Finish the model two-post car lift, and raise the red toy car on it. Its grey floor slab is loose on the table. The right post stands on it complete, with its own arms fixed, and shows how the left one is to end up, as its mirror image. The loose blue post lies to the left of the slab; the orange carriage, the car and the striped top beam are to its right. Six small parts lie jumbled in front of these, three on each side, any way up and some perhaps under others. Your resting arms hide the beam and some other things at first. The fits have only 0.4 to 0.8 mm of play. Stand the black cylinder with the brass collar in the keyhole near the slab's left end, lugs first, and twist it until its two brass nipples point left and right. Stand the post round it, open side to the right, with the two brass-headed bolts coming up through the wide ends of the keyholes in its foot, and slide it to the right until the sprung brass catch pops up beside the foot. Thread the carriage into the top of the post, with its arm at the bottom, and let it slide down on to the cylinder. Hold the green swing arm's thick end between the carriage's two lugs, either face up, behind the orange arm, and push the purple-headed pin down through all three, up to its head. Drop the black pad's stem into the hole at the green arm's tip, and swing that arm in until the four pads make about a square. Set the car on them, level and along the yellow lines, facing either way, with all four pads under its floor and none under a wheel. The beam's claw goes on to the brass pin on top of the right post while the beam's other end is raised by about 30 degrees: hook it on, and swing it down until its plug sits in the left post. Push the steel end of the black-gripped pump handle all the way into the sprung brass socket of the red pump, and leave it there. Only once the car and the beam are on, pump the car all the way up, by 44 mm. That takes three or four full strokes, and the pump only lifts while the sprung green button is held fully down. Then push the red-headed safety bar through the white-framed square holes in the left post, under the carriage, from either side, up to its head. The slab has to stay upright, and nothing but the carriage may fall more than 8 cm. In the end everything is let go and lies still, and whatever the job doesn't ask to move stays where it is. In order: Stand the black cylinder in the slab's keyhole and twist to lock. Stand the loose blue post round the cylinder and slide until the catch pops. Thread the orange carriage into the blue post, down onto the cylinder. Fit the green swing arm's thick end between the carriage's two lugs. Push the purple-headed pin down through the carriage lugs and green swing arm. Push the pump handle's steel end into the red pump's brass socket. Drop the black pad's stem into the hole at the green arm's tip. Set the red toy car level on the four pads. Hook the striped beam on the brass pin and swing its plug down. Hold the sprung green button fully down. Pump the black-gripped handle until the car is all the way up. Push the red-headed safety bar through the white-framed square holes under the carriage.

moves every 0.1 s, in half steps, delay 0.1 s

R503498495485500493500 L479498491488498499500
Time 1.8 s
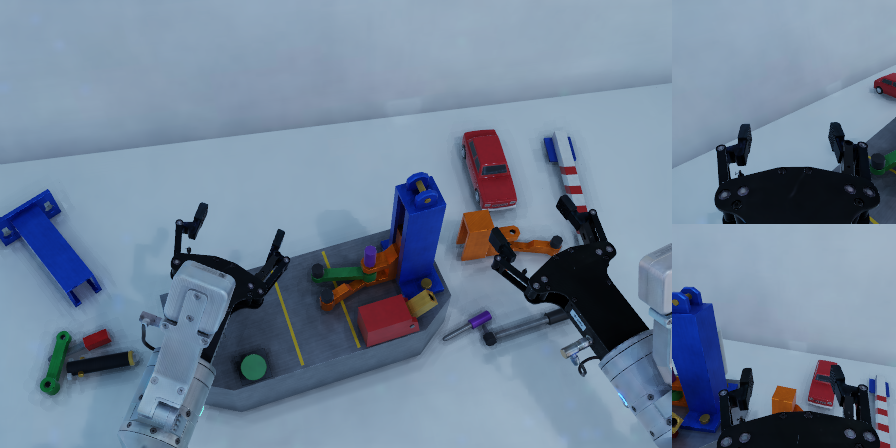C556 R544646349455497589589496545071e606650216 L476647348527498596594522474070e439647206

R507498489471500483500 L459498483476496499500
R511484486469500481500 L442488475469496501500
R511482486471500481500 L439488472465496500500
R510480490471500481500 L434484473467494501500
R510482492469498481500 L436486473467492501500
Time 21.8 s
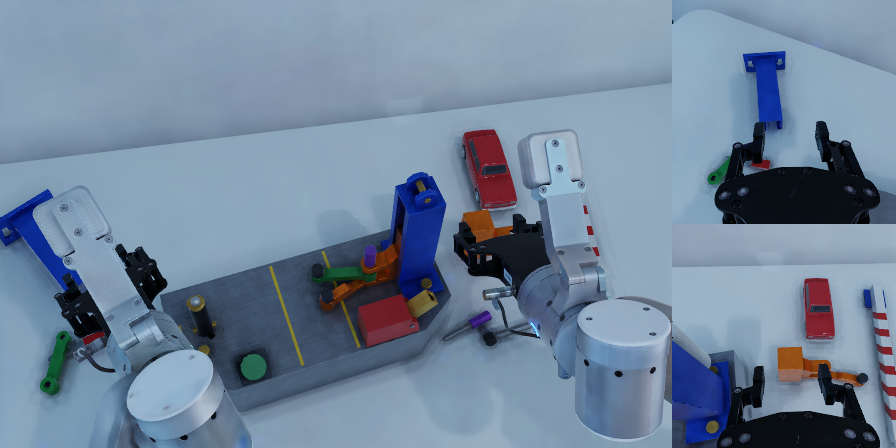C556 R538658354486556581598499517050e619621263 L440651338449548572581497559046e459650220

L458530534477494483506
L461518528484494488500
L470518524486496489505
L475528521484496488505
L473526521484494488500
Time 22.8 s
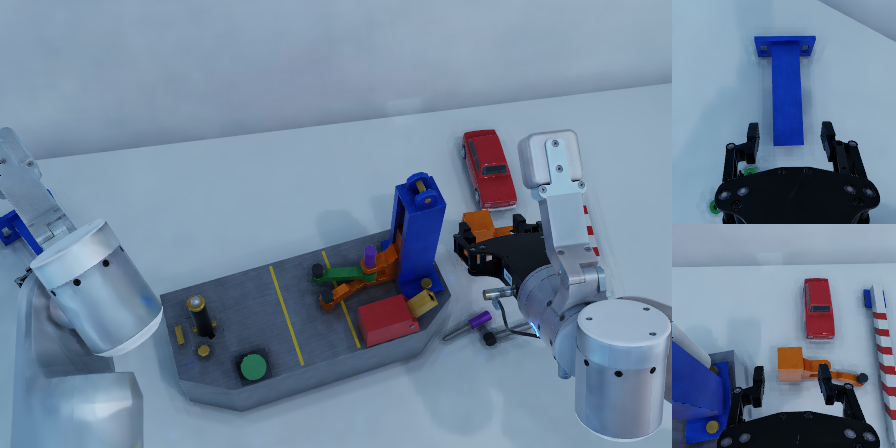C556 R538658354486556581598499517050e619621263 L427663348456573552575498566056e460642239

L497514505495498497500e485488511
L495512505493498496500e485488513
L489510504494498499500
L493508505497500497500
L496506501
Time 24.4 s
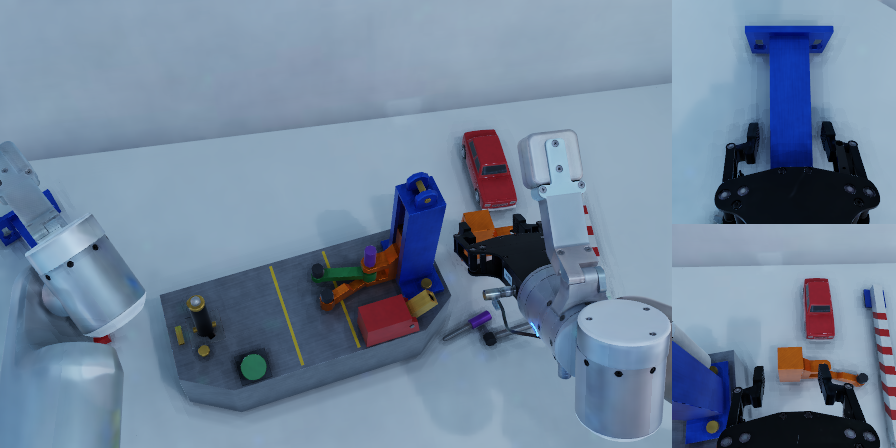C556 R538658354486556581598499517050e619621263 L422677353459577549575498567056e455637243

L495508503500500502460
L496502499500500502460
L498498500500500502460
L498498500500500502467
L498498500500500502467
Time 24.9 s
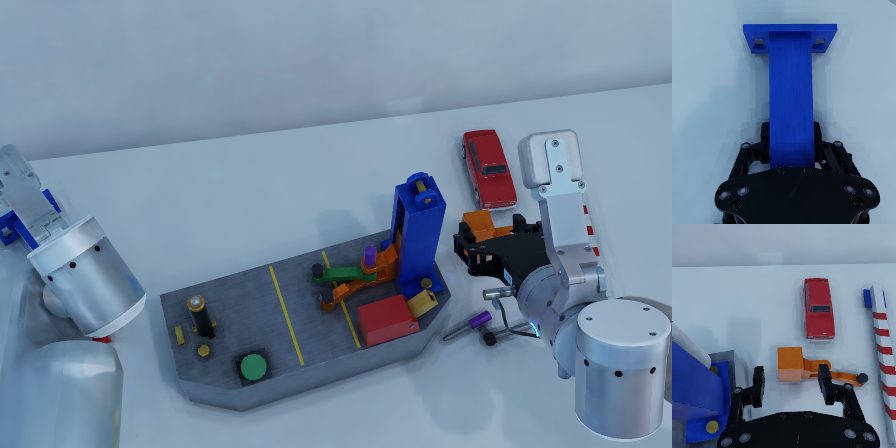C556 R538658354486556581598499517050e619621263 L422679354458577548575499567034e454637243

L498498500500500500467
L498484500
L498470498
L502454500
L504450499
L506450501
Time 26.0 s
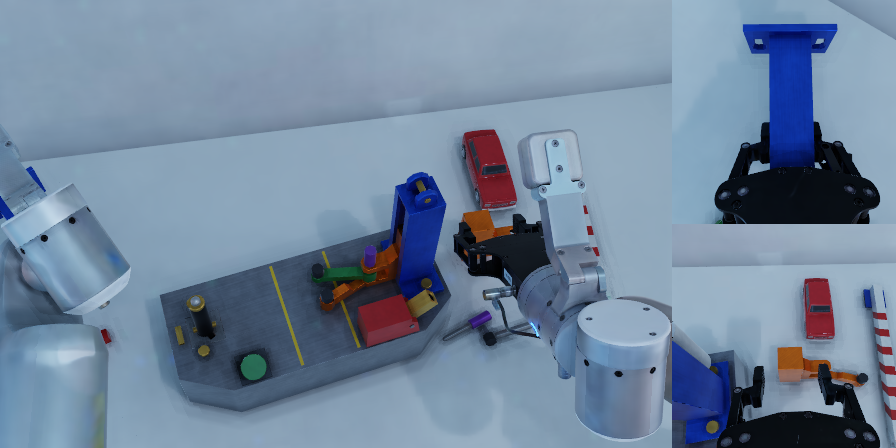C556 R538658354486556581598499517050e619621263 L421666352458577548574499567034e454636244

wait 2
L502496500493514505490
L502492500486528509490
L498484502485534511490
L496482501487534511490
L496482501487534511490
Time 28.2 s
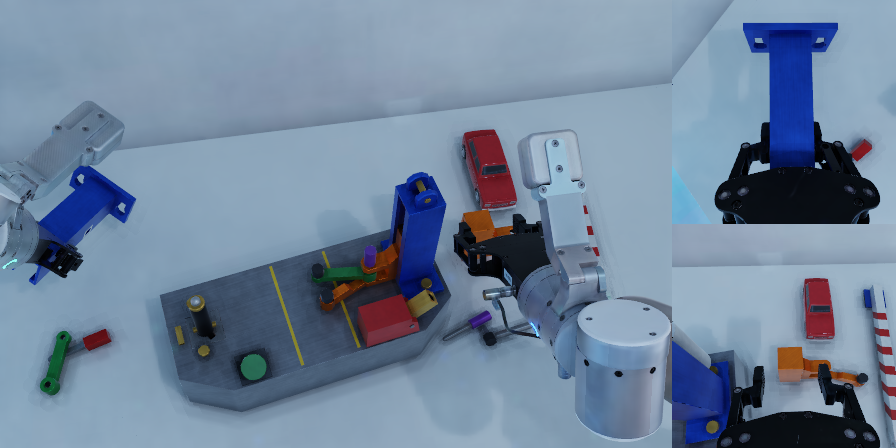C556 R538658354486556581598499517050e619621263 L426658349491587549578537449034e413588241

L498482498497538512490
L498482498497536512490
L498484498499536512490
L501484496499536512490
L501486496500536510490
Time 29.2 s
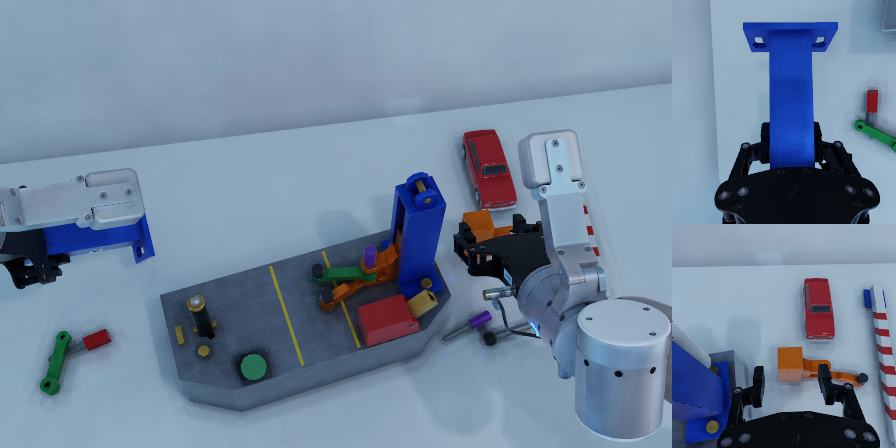C556 R538658354486556581598499517050e619621263 L429653346507588548523545414034e411578238

L499488496504536509490
L499488496504536509490
L501488496504536509490
L501488496506536510490
L499490496506536510490
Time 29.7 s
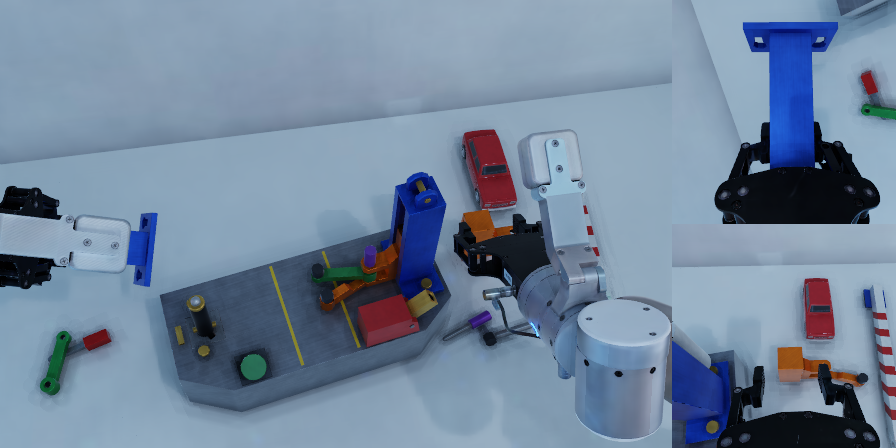C556 R538658354486556581598499517050e619621263 L431651345518587546485549414034e410576237

L499488496506536510490
L498492500505520505490
L495494503
L496498501
hold
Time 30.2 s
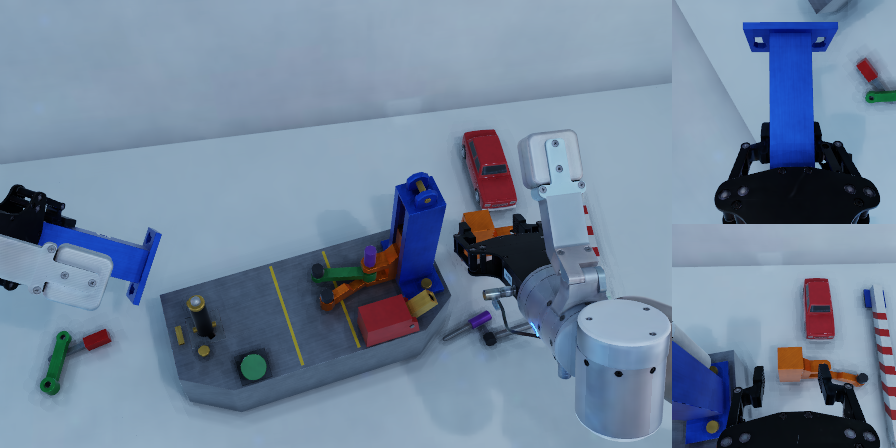C556 R538658354486556581598499517050e619621263 L432650344522586546470550419034e410575236

hold
hold
L502496498503516505490
L505492495506532508490
L505490495508536508490
L503490495508534508490
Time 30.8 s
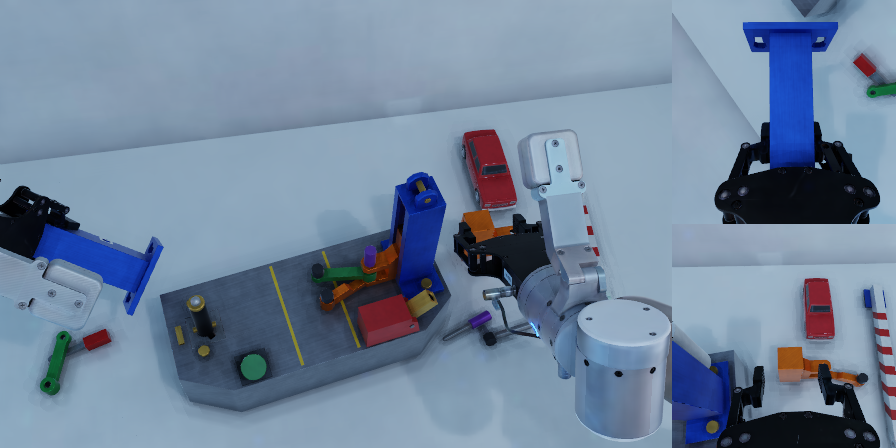C556 R538658354486556581598499517050e619621263 L433649343526586544453552428034e410575236

L503492495510536508490
L503492495510536508490
L503492495511534507490
L503492495511534507490
L506492493513536507490
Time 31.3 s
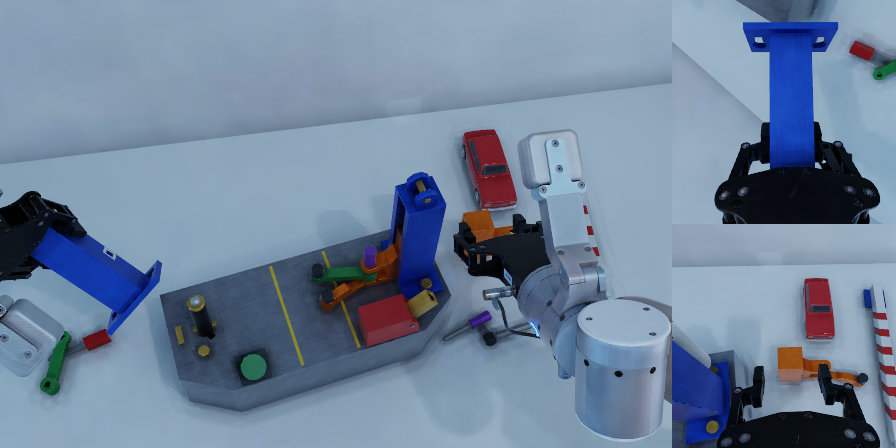C556 R538658354486556581598499517050e619621263 L435647341535584542429553453034e409575236

L505494495513536507490
L506494493513534505490
L507494495513534505490
L510492494513534505490
L508494494515534505490
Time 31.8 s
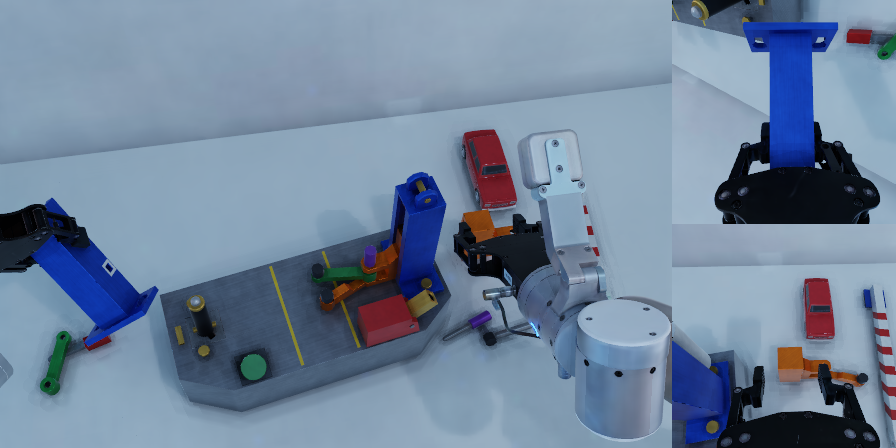C556 R538658354486556581598499517050e619621263 L436645339543581540416552486034e409576236

L512494494515534505490
L508494494515534505490
L508492494518534504490
L509492496518534504490
L507494495517532506490
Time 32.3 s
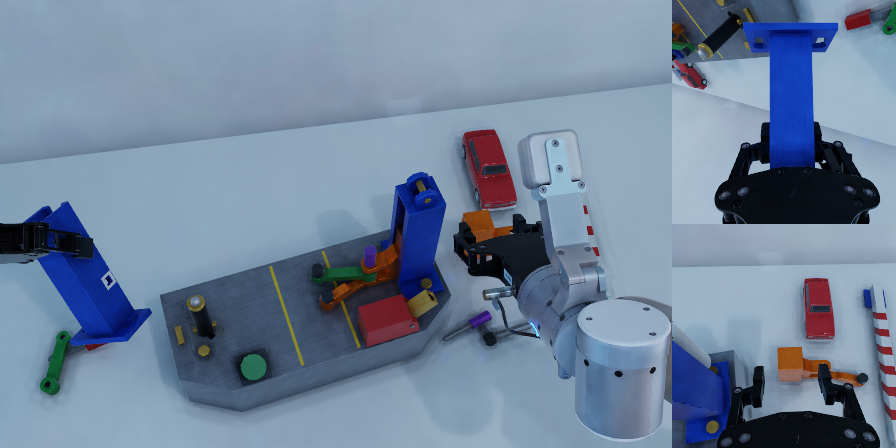C556 R538658354486556581598499517050e619621263 L438644337551578537414548518034e409577236

L509492496519532506490
L512492494520534504490
L510494494520534504490
L507494495521532505490
L509494496522532503490
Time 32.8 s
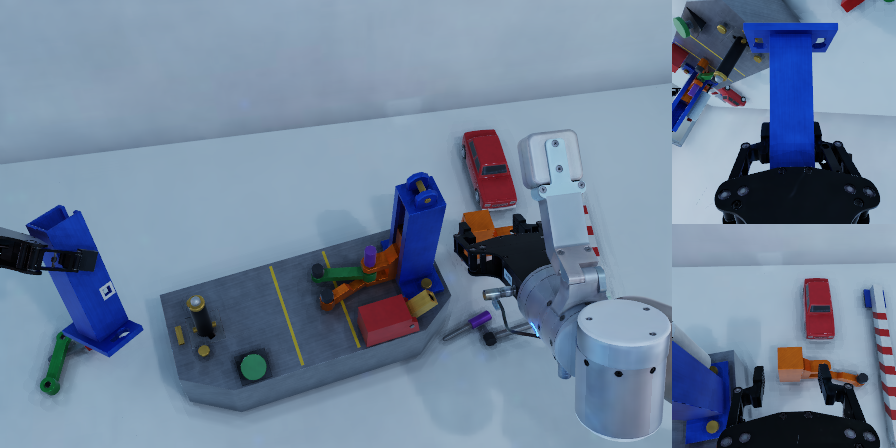C556 R538658354486556581598499517050e619621263 L440642335558574533422538550034e410576237

L509494496522532503490
L507496495521532505490
L510498494522532503490
L510498494522532503490
L508498494522530503490
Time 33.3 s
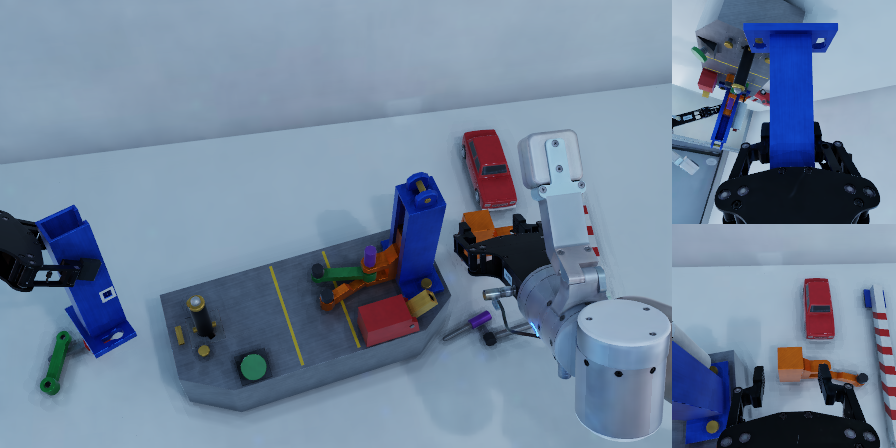C556 R538658354486556581598499517050e619621263 L442641334566569530441523577034e410576238

L510496494524530501490
L509498496524530501490
L509498496524530501490
L530494484518520502490
L545490475510510500490
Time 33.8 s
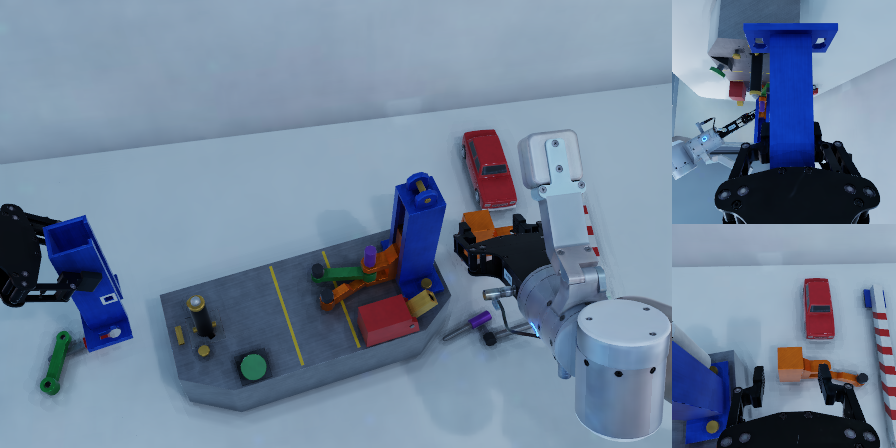C556 R538658354486556581598499517050e619621263 L446640331572565526464503593034e411577238

L545484471506508499490
L524490483504504499490
L522498493
L521506497e502488500
L524508495e502488502
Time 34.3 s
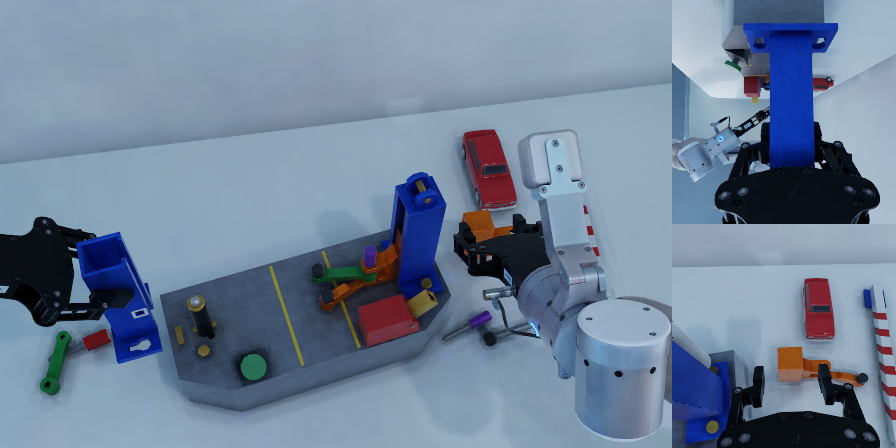C556 R538658354486556581598499517050e619621263 L453639327573563525467501594034e408575234

L521504497
L521502499
L518504500
L516504500
L517504498
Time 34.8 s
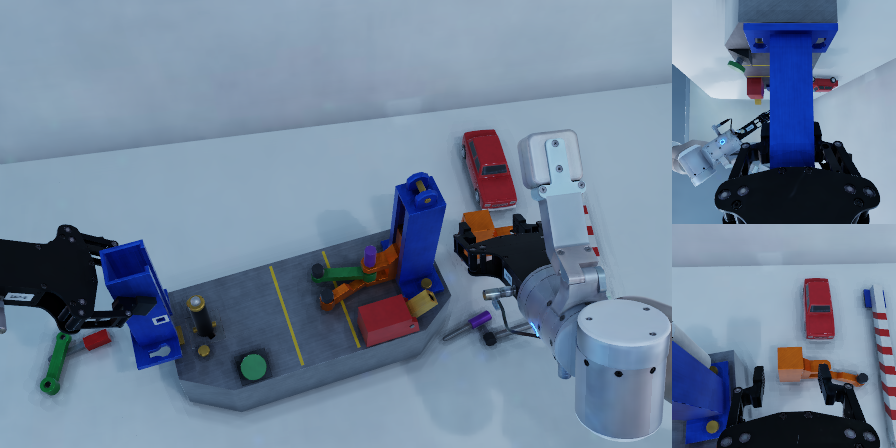C556 R538658354486556581598499517050e619621263 L457640326573564525467500595034e408574234

L513504497
L506502499
hold
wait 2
L507500504
L513502507
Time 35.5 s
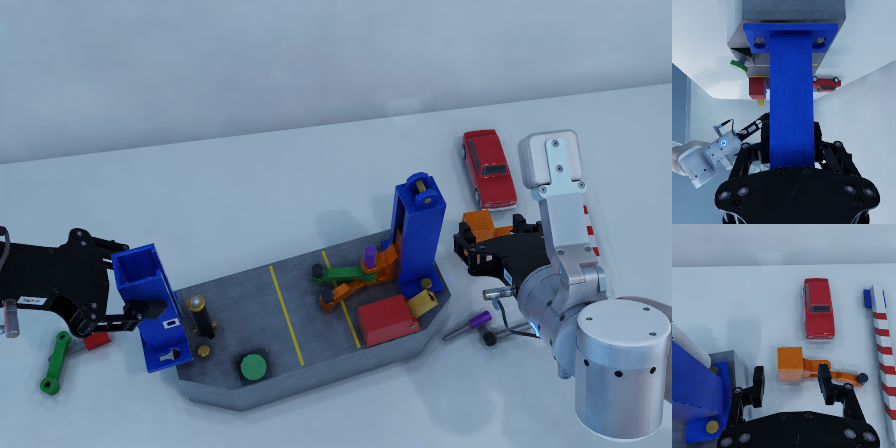C556 R538658354486556581598499517050e619621263 L459641326573564525467500594034e408574234

L521502507
L525502506
L527502506
L527502506
L520500504
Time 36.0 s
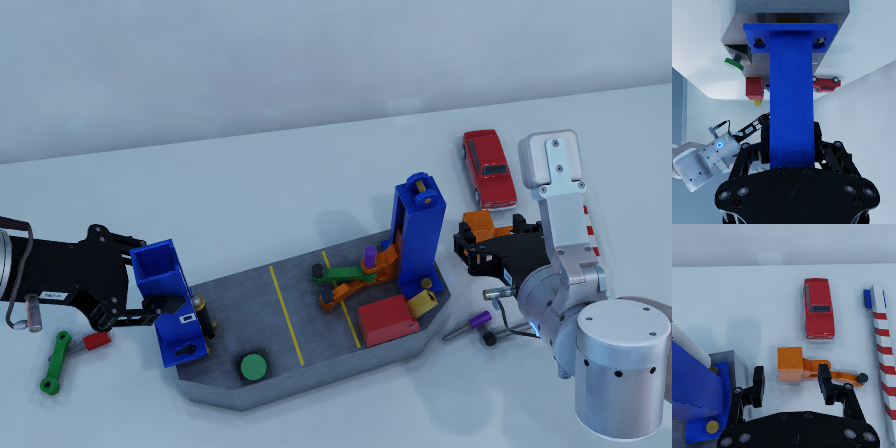C556 R538658354486556581598499517050e619621263 L463642328573564525467500594034e409574236

L512500503
L508502502
L506506501
L506508501
L504510501
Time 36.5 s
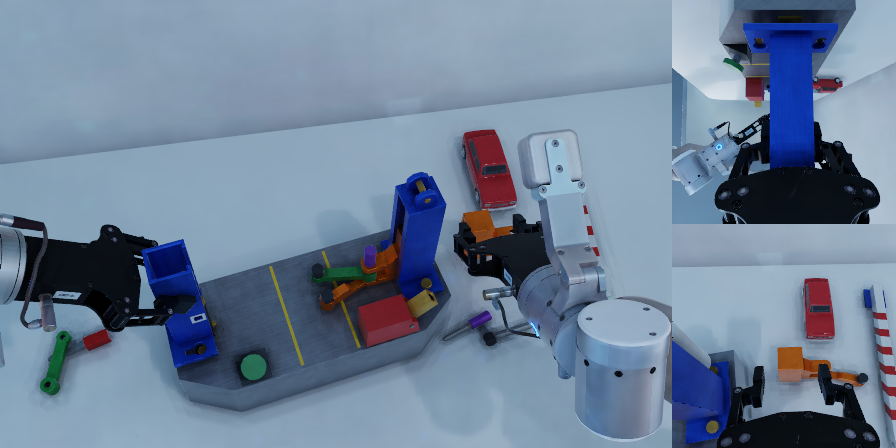C556 R538658354486556581598499517050e619621263 L465642328573564525467500594034e410575237

L502514500
L500514500
L500514500
L500510500
L502504500
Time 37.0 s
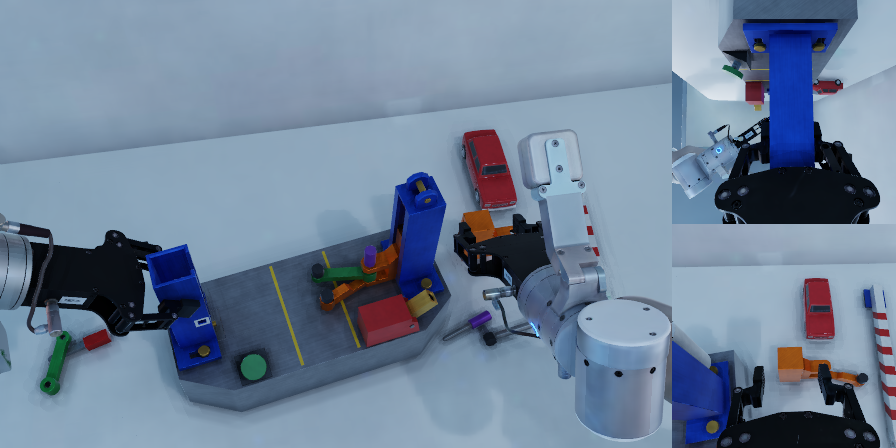C556 R538658354486556581598499517050e619621263 L465645328573563525467500594034e410576237

L502502500
hold
L506502501
L511502505
L515502505500502498490
L518502504
L512502503
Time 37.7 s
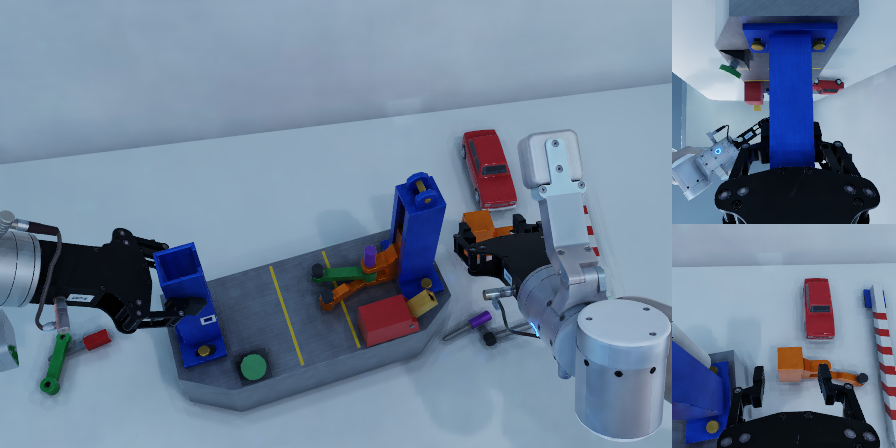C556 R538658354486556581598499517050e619621263 L467645329574563525468500595034e411576238

L510502502500500502490
L508502502
L504502501
hold
hold
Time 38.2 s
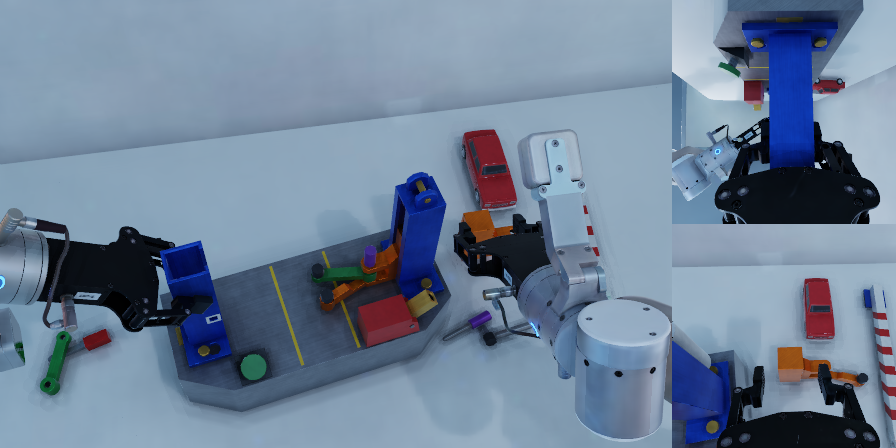C556 R538658354486556581598499517050e619621263 L468645329573563525468500595034e411576239

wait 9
L498502500
L497502497501502496490
L493500496501502494490
L491500496501500494490
L498502500
L503502503
L507502504500500502490
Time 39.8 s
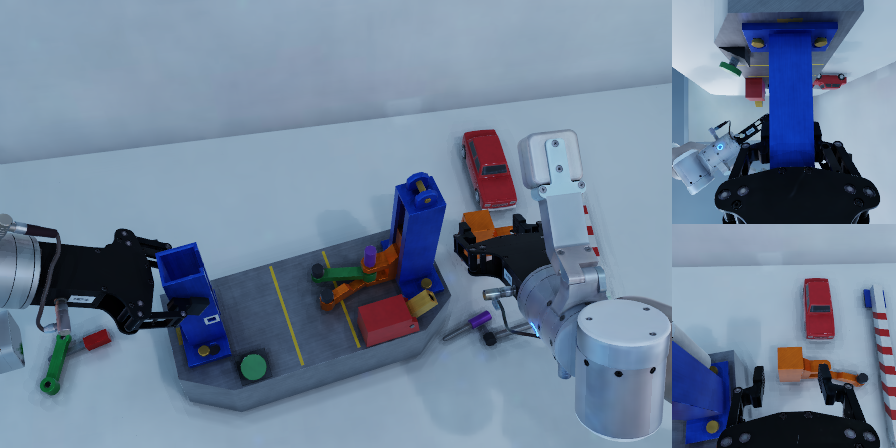C556 R538658354486556581598499517050e619621263 L467645329576560525469500595034e411577238

L508504502499500506490
L504502501
hold
hold
hold
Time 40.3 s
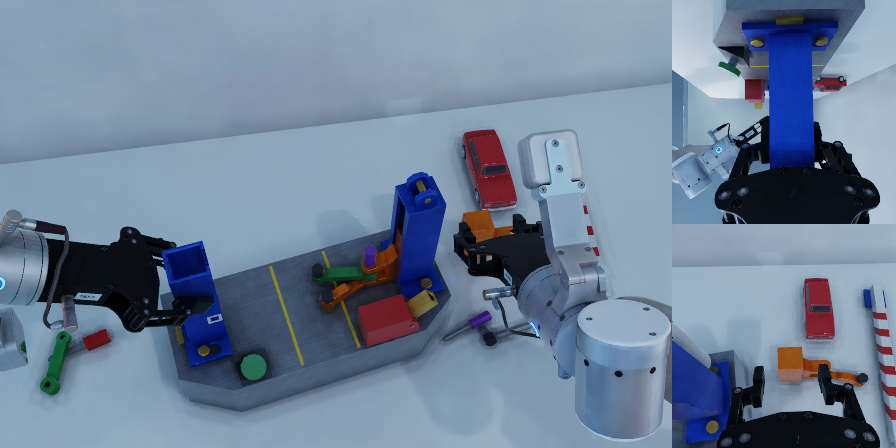C556 R538658354486556581598499517050e619621263 L468645329574562525469500595034e411576239

L500502500500500502514
L500502500500500502513
L500502500500500500512
hold
hold
hold
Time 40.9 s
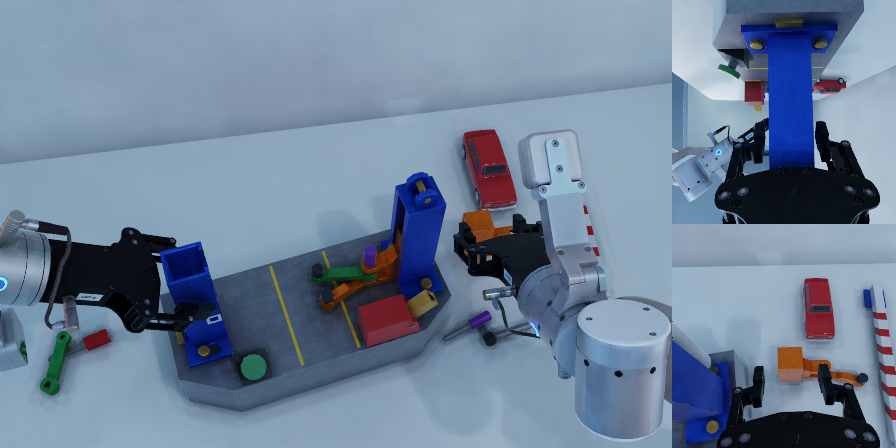C556 R538658354486556581598499517050e618621263 L468645329574562525469500595046e411576238

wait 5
R497514512 L487480495
R497528524 L473462492
R495538530 L459448491
R495538530 L455446490
R495528521 L440470493
R496518516 L427496496
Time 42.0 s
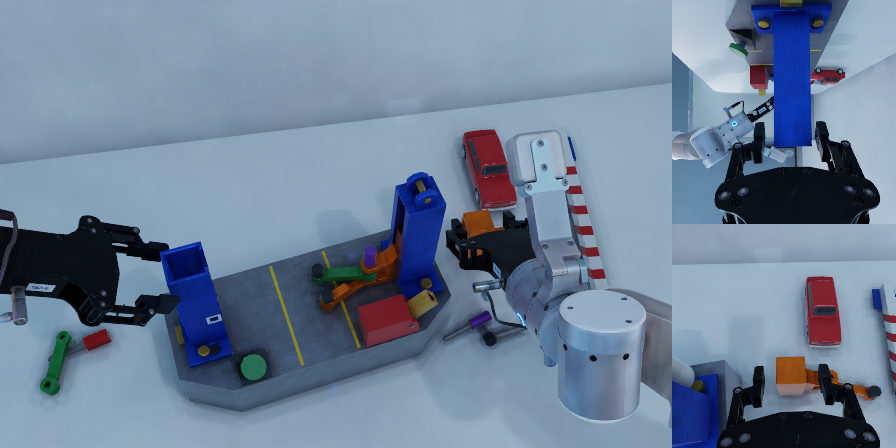C556 R537666360486557581598499517050e615622264 L459635326575562524469500595046e409573235

R497512514 L419514496
R498508508 L449514497
R497508505 L464520498488488508500
R496510507 L466524496477482513500
R497506505500500500460 L463526500474476517500
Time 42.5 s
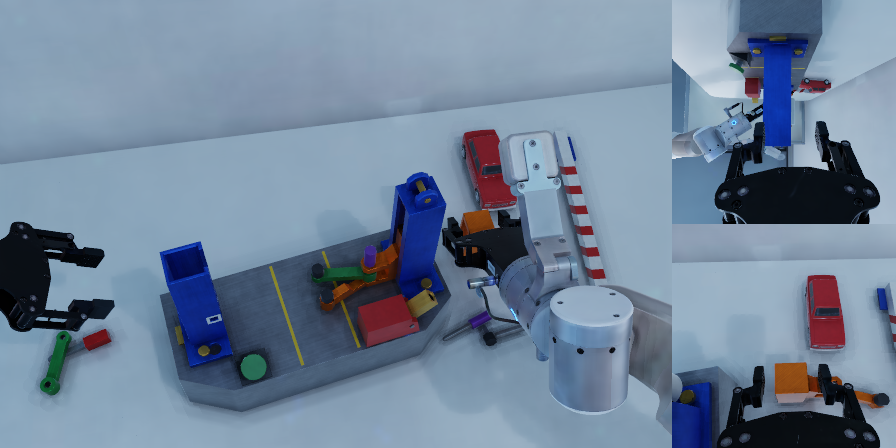C556 R537668362486557581598499517050e614623265 L446639325570567524462506592046e408574234

R499502504500500500460 L469524503474476517500
R498498502500500500462 L473526500474476517494
R500500502500500500472 L473526502476476517494
R500500500500500500472 L473528500476474517493
R500500500500500500472 L473530500476474517500
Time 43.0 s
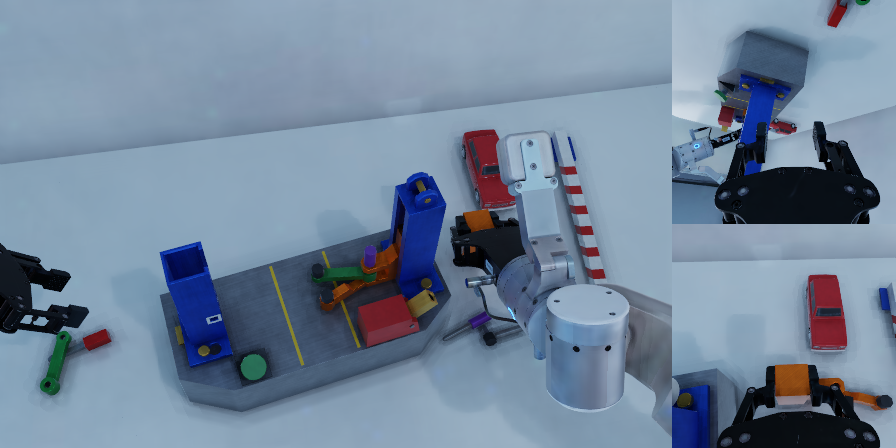C556 R537668363487557581599499517028e613623265 L439646326556580522442519579041e410571236

L475530501478474518495
L477530503480474518500
R498484500 L479530501480472518495
R498470498 L479532501478472518500
R500454498 L482536500480472518495
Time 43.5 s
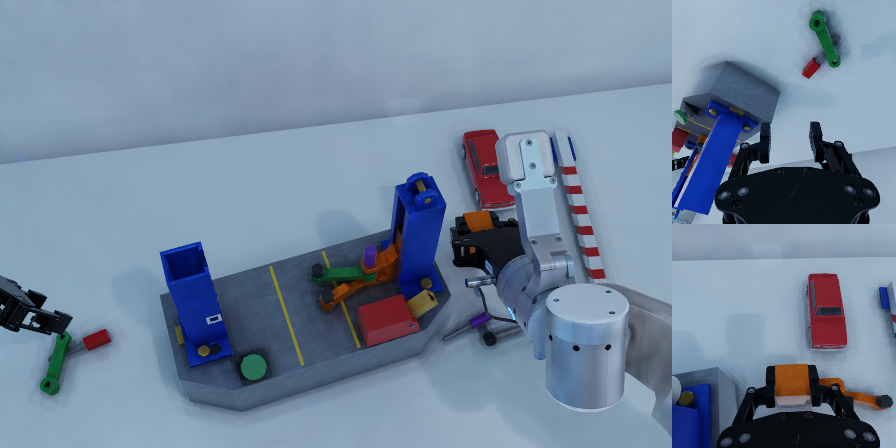C556 R536667362486557581598499517028e614622265 L431654326536592516419522555034e413570240

R504448499 L482538500482472518500
R502448500 L484536498482472518495
R502450500 L487534501482472518500
R502466500 L496522501489484512500
R502482502e498504498 L498522500492486510500
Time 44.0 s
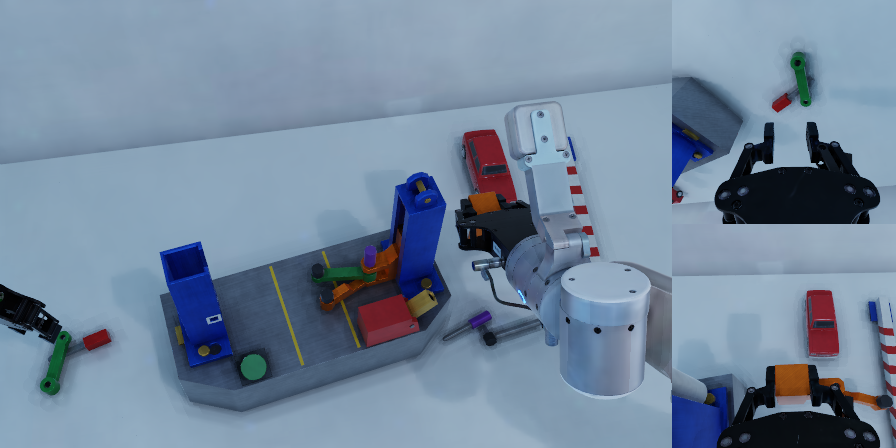C556 R536657361486557581598499517028e615620266 L427662326520598509407516533029e417572246

R502494502e497508497 L492524498489480512500
L498524500490482510500
L500516500494490507500e520494519
L500514500494492507500e519488517
L492510500493492511500
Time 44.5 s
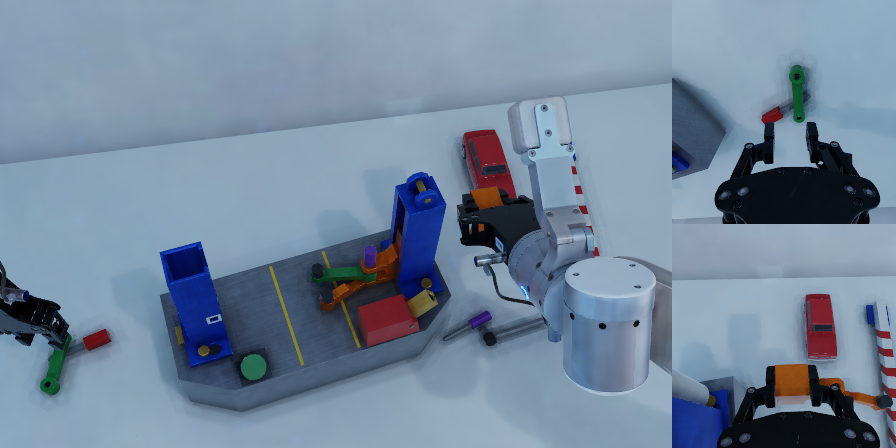C556 R537656362486557581598499517028e615621266 L426667326512599504402511518028e420574250

L498512502494490509500
L500516498494488509500
L502516498494488509500
L502510498497494505500e517494514
L498504500
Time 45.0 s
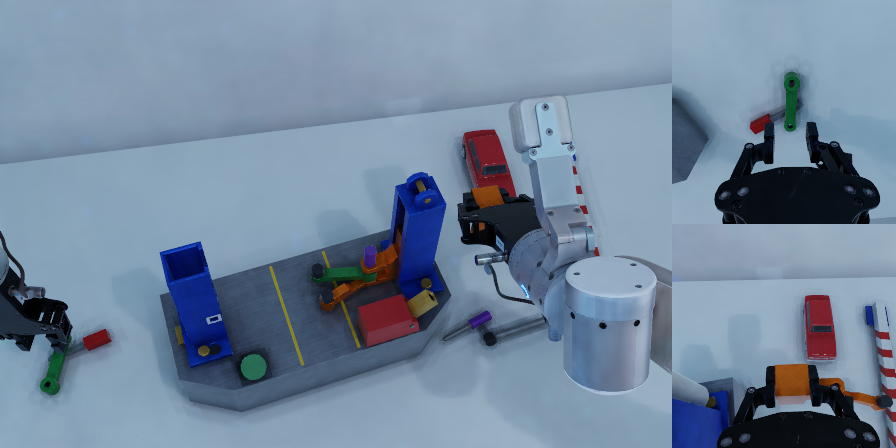C556 R537656362487557581599499517028e615621266 L426670325505600500400505508028e424575253

L496498501
hold
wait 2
R506484499
R512468501
R520430502500498500490
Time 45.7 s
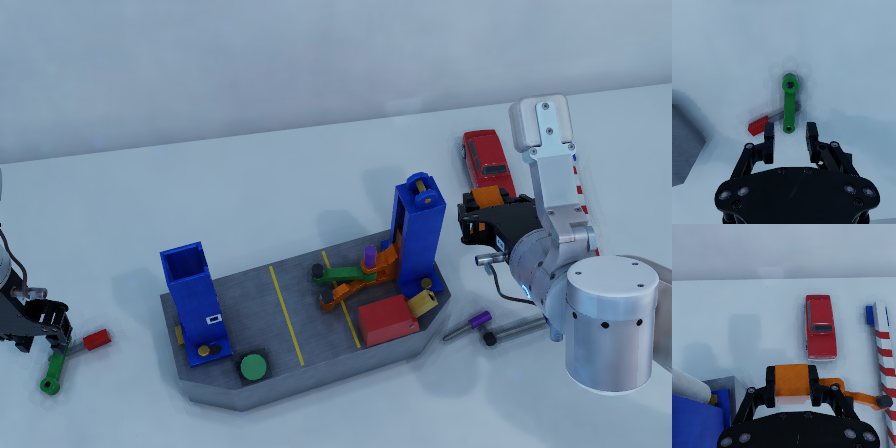C556 R537653361486557581598499518028e616619266 L425670326504600501400504508028e425574254

R522402501
R511378498504498501490
R495378493504496501490
R473380484
R460382479502496500490
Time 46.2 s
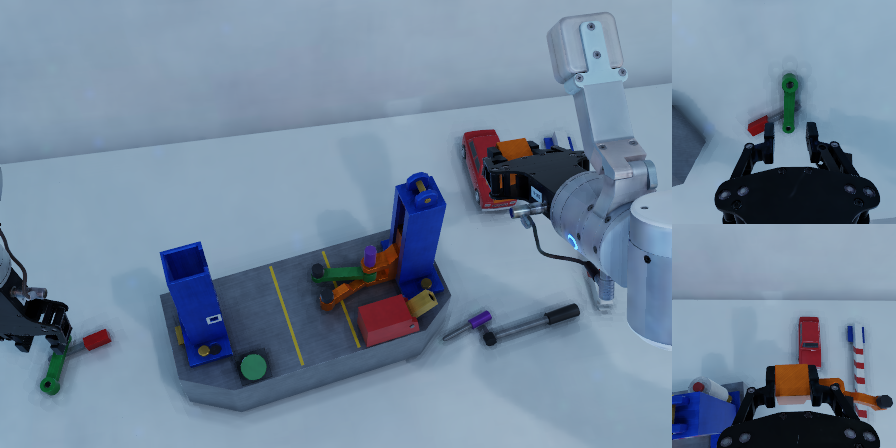C556 R539628359485558580598498519028e616611271 L425670326504600501400504508028e425574254

R435392471502494502490
R427398469503494503490
R414412464502494502490
R415414467504496499490e479326547
R432426476507498495490
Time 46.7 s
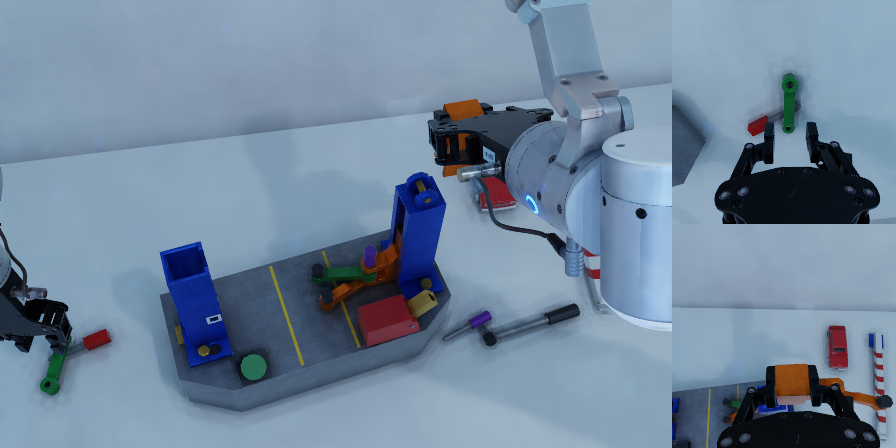C556 R521610350480559578597502524028e609596280 L425670326504600501400504508028e425574254

R437444480507496497490
R437462478
R458478484e470432504
R458480486e466444505
R448484484502500498490
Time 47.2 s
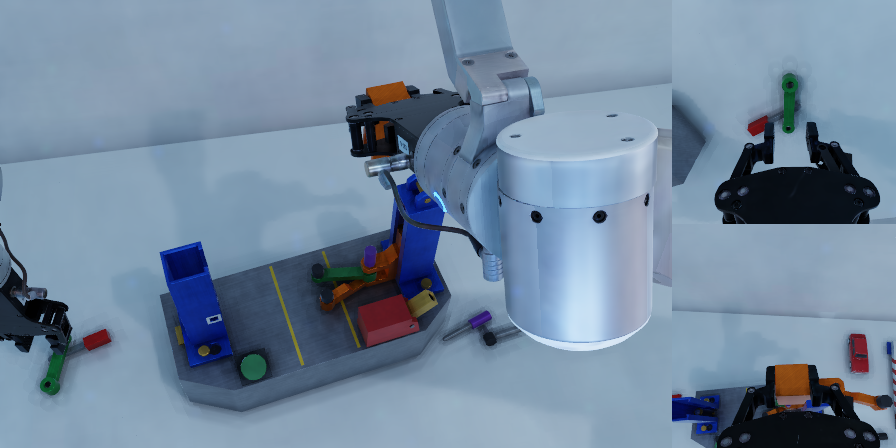C556 R507600344479557579597500526028e600574284 L425670326504600501400504508028e425574254

R430484474
R455492482e461462499
R456496486500498498490
R444502483
R430508474500496500490
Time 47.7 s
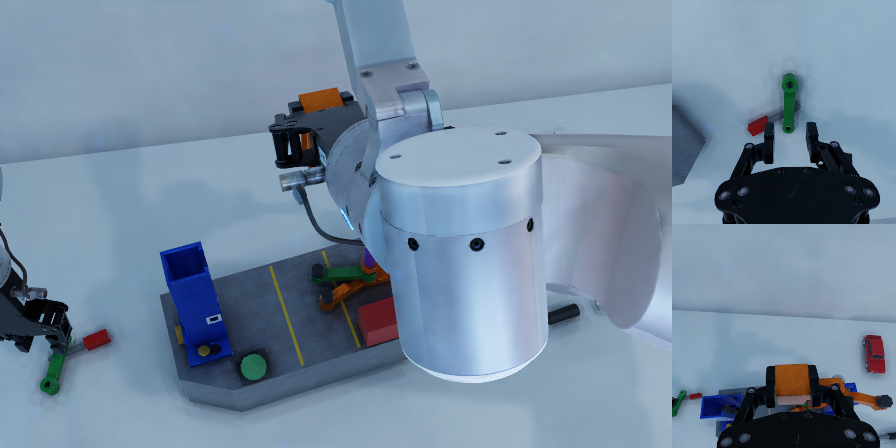C556 R493598340478557579596500527028e589566285 L425670326504600501400504508028e425574254

R454506484
R458516488
R447526488e449492497
R435538479500498498490e440494495
R460522487
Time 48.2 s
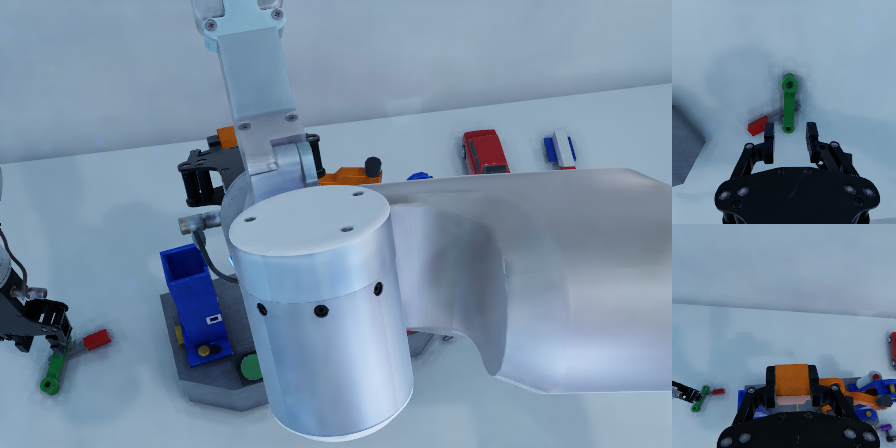C556 R479602335476557579596500529028e577565285 L425670326504600501400504508028e425574254

R467528491500498500490
R468538497
R467546493
R473538494500498500490
R480528496
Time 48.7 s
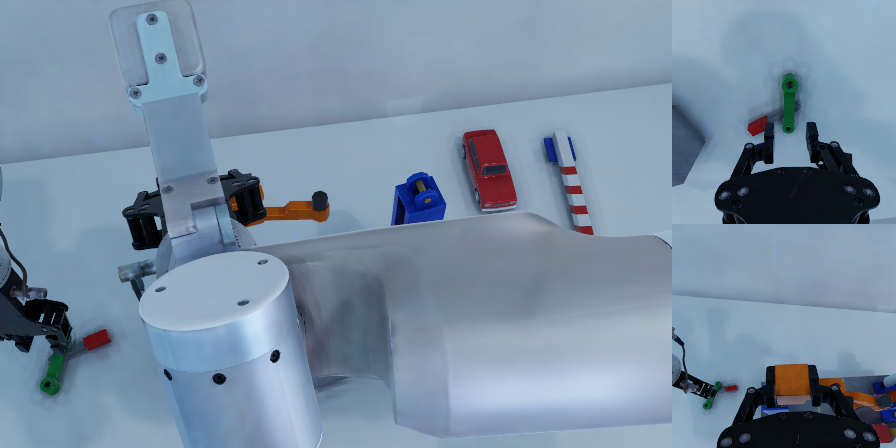C556 R469610332474557578595500531028e568568284 L425670326504600501400504508028e425574254

R488524499
R491522502
R494520501
R496518501
R494516501
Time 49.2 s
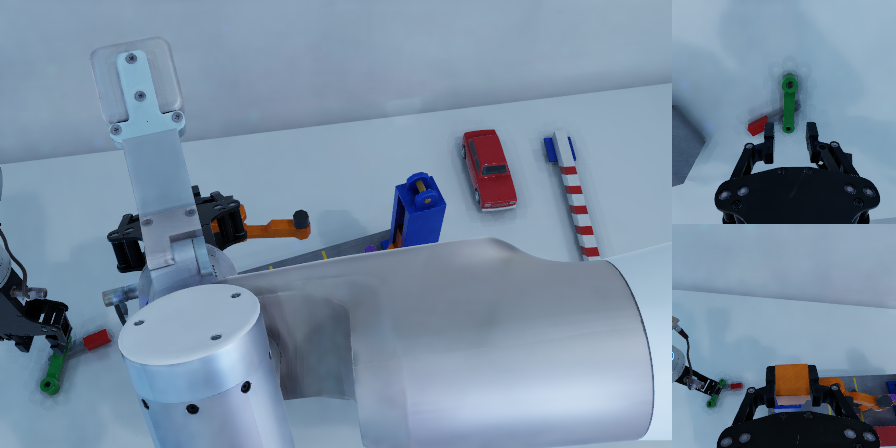C556 R466615331474557578595500531028e565570284 L425670326504600501400504508028e425574254

R495516503
R495516503
R497510503
R500506502
hold
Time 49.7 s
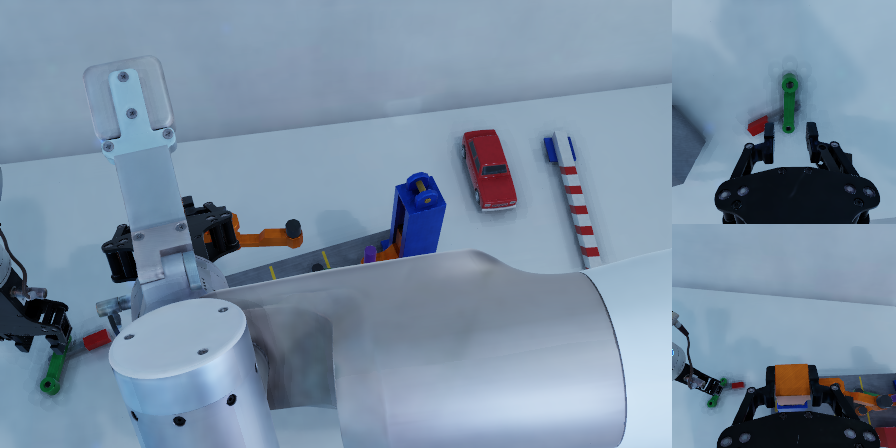C556 R465617331474557578595500531028e563571284 L425670326504600501400504508028e425574254

R503502503
R503502503
R503502503
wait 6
R498506502
R498514502502498498490
R498512500
R498512498
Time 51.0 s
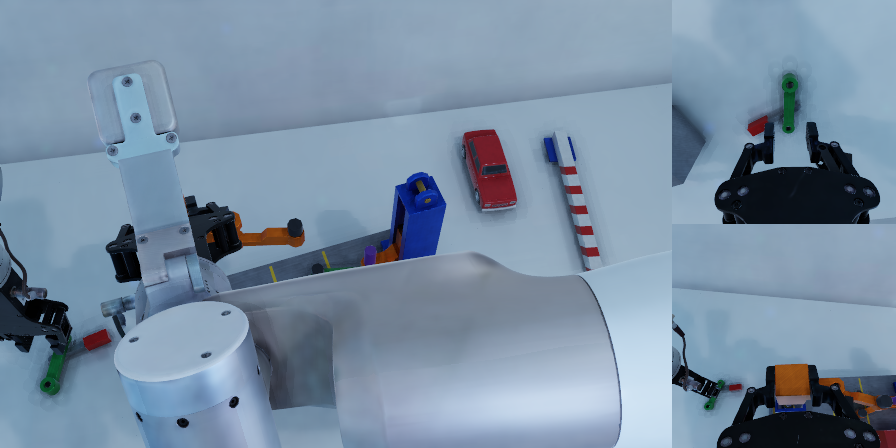C556 R466619332474556579595500531028e563572284 L425670326504600501400504508028e425574254

R497510497
R497514497
R497512497
R498514498
R498512500
